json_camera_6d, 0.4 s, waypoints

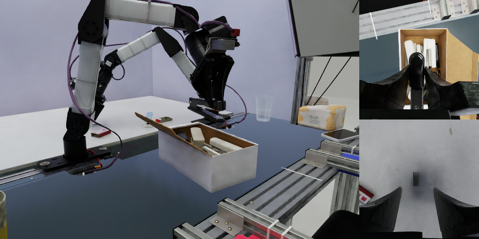R -369 -22 1190, -49 87 8, -27 -23 93, 65. L 97 -53 727, 36 81 -45, -86 10 -51, 29. Camera 331, 0 -97 -25
{"right": {"position": [-0.369, -0.022, 1.190], "rotation": [-0.830, -0.434, -0.351, -0.272, -0.235, 0.933], "gripper": 0.065}, "left": {"position": [0.097, -0.053, 0.727], "rotation": [0.368, -0.572, -0.733, -0.857, 0.098, -0.506], "gripper": 0.029}}

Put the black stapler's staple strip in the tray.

{"right": {"position": [-0.371, -0.011, 1.190], "rotation": [-0.830, -0.433, -0.350, -0.272, -0.234, 0.933], "gripper": 0.056}, "left": {"position": [0.097, -0.053, 0.727], "rotation": [0.365, -0.572, -0.734, -0.858, 0.100, -0.504], "gripper": 0.000}}
